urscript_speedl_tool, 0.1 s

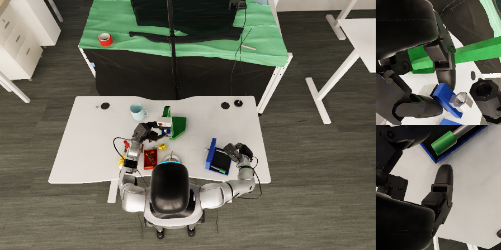R 246 1119 470, -49 85 19, 38 1 92, 40, tips 2 58 132, 0 108 127, -44 44 62. L -116 936 501, 95 31 -8, -9 0 -100, 17, tips 17 -69 128, 17 -90 131, -33 -36 59. Camera 1157, 0 86 50, 100 0 0

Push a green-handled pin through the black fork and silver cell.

speedl(in_tool([-0.008, 0.004, 0.016, 0.00, 0.00, 0.00]), a=5) # right
rq_move(166) # right
set_thumb([0.000, 0.000, 0.000]) # right
set_index([0.000, 0.000, 0.000]) # right
set_middle([0.000, 0.000, 0.000]) # right
speedl(in_tool([0.000, 0.000, 0.000, 0.00, 0.00, 0.00]), a=5) # left
rq_move(255) # left
set_thumb([0.000, 0.000, 0.000]) # left
set_index([0.000, 0.000, 0.000]) # left
set_middle([0.000, 0.000, 0.000]) # left
